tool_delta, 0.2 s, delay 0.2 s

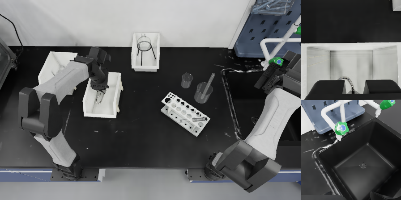R 465 594 397, 48 65 60, 78 0 -62, 74. L -227 746 497, 3 93 36, 100 -1 -6, 5. Camera 827, 0 86 52, 100 0 0

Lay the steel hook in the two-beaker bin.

R500500500500500500499 L480500557500499500495
